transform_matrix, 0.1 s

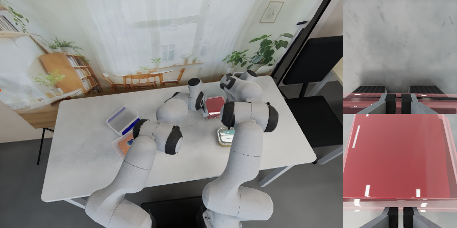R 655 -419 55, -2 30 -95, 100 8 0, 5. L 643 -251 53, 2 -31 -95, 100 7 0, 6. Camera -131 20 1182, 55 -4 -83, -10 -99 -2
right matrix: -0.077 0.997 -0.021 0.655 0.950 0.080 0.302 -0.419 0.302 0.003 -0.953 0.055; gripper: 0.005
left matrix: -0.072 0.997 0.018 0.643 0.949 0.074 -0.307 -0.251 -0.308 -0.005 -0.952 0.053; gripper: 0.006

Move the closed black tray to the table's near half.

right gripper: 0.008
left matrix: -0.071 0.997 0.022 0.645 0.951 0.074 -0.302 -0.249 -0.303 -0.001 -0.953 0.054; gripper: 0.007
